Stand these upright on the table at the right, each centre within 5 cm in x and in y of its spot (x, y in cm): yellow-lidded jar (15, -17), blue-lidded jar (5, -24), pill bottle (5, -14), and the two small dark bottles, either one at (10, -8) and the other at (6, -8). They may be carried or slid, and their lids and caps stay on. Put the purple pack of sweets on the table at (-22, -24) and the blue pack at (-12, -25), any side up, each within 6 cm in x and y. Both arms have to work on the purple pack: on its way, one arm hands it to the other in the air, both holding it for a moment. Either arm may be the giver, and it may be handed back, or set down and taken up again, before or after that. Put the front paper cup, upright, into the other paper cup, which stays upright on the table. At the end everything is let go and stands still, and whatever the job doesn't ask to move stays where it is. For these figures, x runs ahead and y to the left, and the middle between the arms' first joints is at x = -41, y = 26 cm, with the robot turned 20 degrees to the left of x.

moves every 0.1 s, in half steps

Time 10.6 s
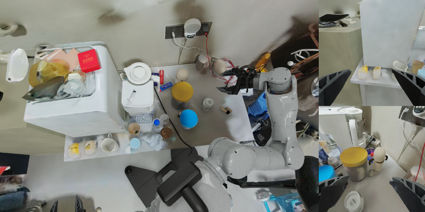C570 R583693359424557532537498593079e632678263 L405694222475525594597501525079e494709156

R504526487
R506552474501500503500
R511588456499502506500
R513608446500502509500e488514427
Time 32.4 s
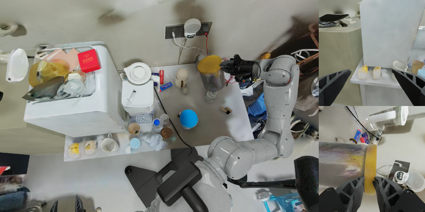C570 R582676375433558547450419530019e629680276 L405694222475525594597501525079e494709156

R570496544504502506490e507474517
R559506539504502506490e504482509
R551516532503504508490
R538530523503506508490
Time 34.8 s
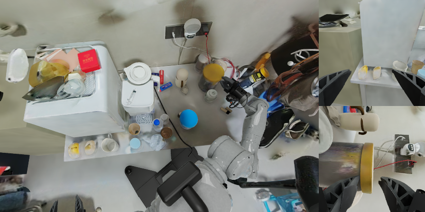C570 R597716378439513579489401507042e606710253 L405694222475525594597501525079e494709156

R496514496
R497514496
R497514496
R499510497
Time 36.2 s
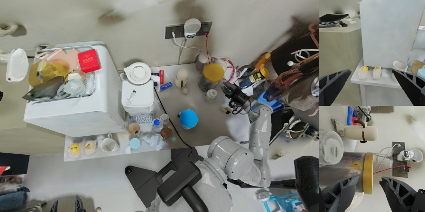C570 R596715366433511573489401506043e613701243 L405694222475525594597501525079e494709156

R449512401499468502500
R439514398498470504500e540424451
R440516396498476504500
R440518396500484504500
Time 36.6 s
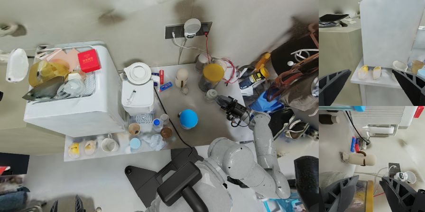C570 R584718346420509560491400503043e619689232 L405694222475525594597501525079e494709156

R440516401502490505500e488462434
R439516402501496507496e488450431
R442522397497500505500
R443522400499508506500
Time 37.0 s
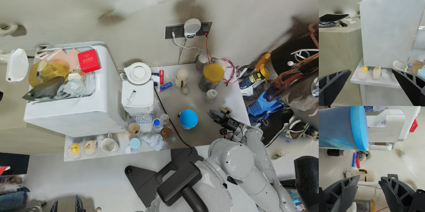C570 R572722326419506559494400502040e613682217 L405694222475525594597501525079e494709156

R443522404501516507500e448456420
R442522406503522508500e435452420
R441528399501524507500
R453520420500522509500
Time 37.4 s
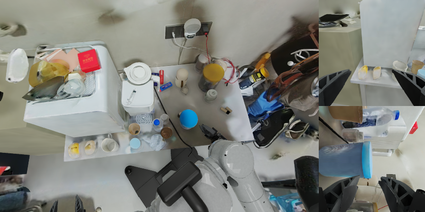C570 R561727307429501570498400500040e599675202 L405694222475525594597501525079e494709156

R464516442499516506500
R481506470501508503500
R494500490
hold
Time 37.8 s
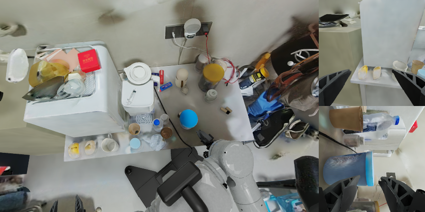C570 R558728301433500574500400500040e593673198 L405694222475525594597501525079e494709156

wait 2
R495500515507500499492
R488502528513500497492
R482500536514500498492
R480500539513500500500
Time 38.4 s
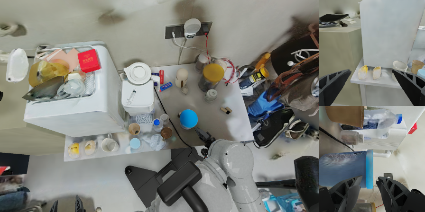C570 R555729306433495574499400493030e593677200 L405694222475525594597501525079e494709156

R482500531507500499500e521524521
R486498520e523508516
R489498508500498500471
R493498505500498500471
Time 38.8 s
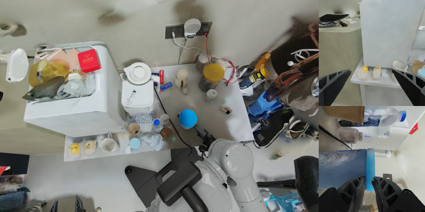C570 R553729310433495574498400491016e596680202 L405694222475525594597501525079e494709156

R496498504502498501485
R498498504502500501485
R498488504496500496485
R496478503489500490490
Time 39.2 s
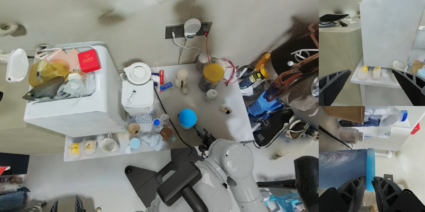C570 R552729310433498574496400494016e596678201 L405694222475525594597501525079e494709156

R500472500487500489490
R502468501487500489490
R501476503494500495490
R499484502
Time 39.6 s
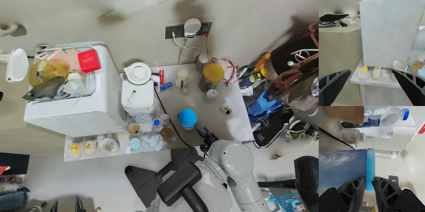C570 R553725310433508574489401501016e595672199 L405694222475525594597501525079e494709156

R499492502
R499490502
R498490504
R498490504
R499494502
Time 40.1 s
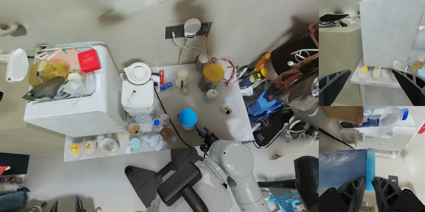C570 R553725310433508574489401501016e595672198 L405694222475525594597501525079e494709156

R499496502
R499496502
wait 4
R510488498
R521476497
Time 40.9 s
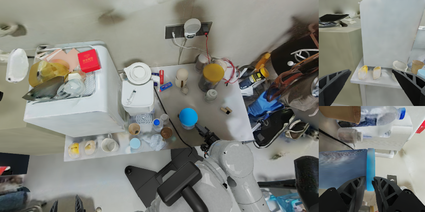C570 R554723310433507574490400500016e595670198 L405694222475525594597501525079e494709156

R539462493497500496490
R552452490496500494490
R568448494496500494490
R579448495496502494490e494460490
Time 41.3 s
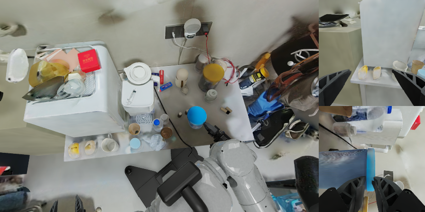C570 R565712309433509574489401502016e597661197 L405694222475525594597501525079e494709156

R589464505496502494490e499484497
R598476518498504495490
R604494525
R606500529499504497490e542526528
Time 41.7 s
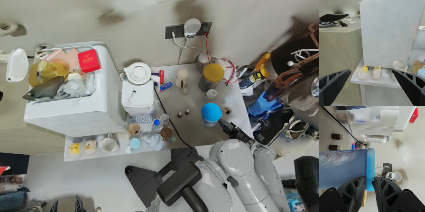C570 R584707313434511575488401504016e602660200 L405694222475525594597501525079e494709156

R604506539e541538534
R599502548
R590502561501504498490
R583502571
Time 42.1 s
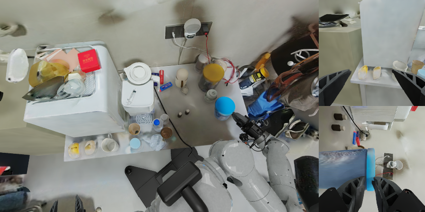C570 R603707323436511576488401504016e612666209 L405694222475525594597501525079e494709156

R574504580501504498490
R571504585
R563510585501504498490
R558518585
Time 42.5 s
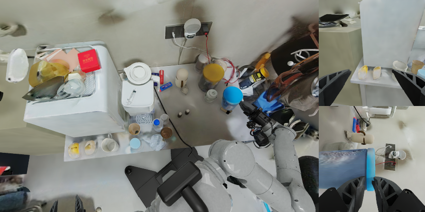C570 R616709340438511578488401504016e623671224 L405694222475525594597501525079e494709156

R547530584502504501490
R538540584503504504490
R529552581504502504490e529522598
R525558580507502504490e527516607
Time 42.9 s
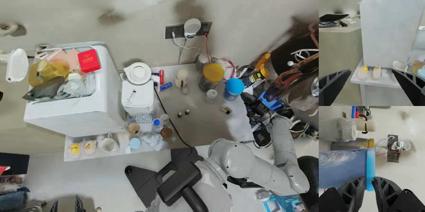C570 R623716357439506579491400500016e628678241 L405694222475525594597501525079e494709156

R517562560505500503490
R512558547506500505490
R505542525508502506490
R499532506510502507490e495518538
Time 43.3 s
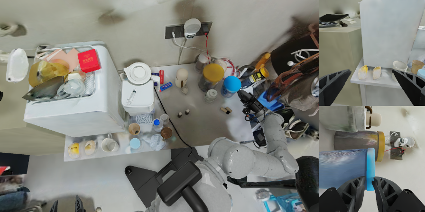C570 R625726364439498579495400494016e628684255 L405694222475525594597501525079e494709156

R497524496508502506490e498508526
R497526496503500504490
R500512500502500501522
R501506503501500498522
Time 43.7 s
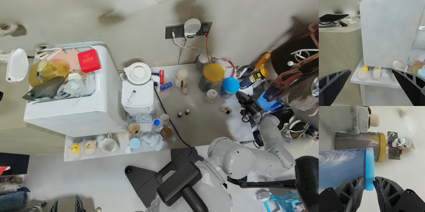C570 R624728363439493579499401490027e628686258 L405694222475525594597501525079e494709156

R502504501499500497516
R503510499
R504510497
R504510497
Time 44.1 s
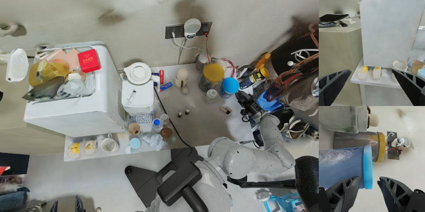C570 R624728363439493579498401490036e628686258 L405694222475525594597501525079e494709156

R503508499
R501504498
hold
hold
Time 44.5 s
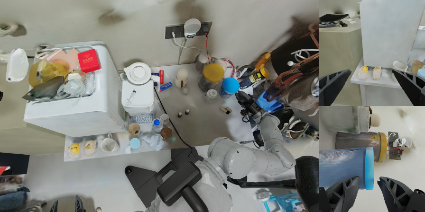C570 R624729363439494579497400491036e628685258 L405694222475525594597501525079e494709156

hold
hold
hold
hold
R511502487
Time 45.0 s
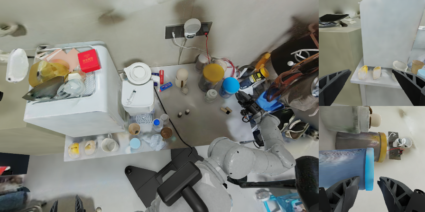C570 R624729363439494579497400490036e628685257 L405694222475525594597501525079e494709156

R520502474
R501506462487502509500
R475506456471502517500
R444498456462500523500e518436433
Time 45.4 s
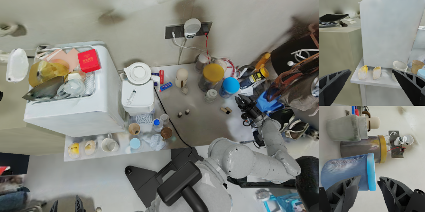C570 R623729356441500581506400504036e629681250 L405694222475525594597501525079e494709156

R423496461456500525500e520420443
R407504458452496525500
R412502458453498528500
R413506459453498528500
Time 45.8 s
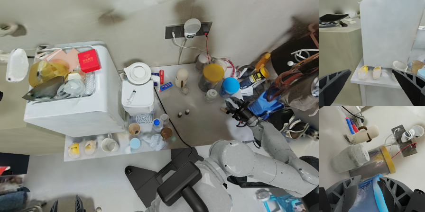C570 R606730350440515579526410536036e633665242 L405694222475525594597501525079e494709156

R411512460452498525500e503450481
R409516459451498527500e498468477
R414504466454502529500
R414510466455500527500
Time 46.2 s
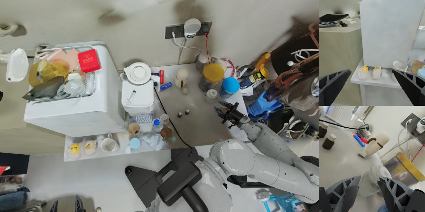C570 R588733342436530571541436565036e633658239 L405694222475525594597501525079e494709156

R412512465455500527500e495504484
R414516466454500529500e496512491
R412514469456502529500
R411522467454502529500
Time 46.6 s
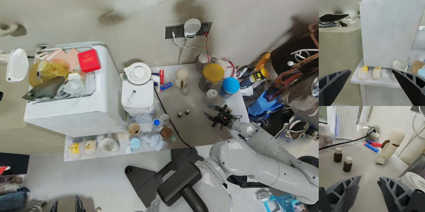C570 R571737335431539560553471580036e633659239 L405694222475525594597501525079e494709156

R409526463453498528500e496534507
R426522469462498523500e489550490
R442506487474502521500
R468504493487502512500
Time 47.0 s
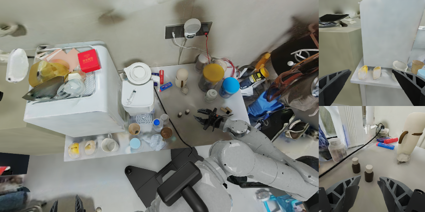C570 R558742330424543550555500584036e632665240 L405694222475525594597501525079e494709156

R487500498e495514493
Re494512490
hold
hold
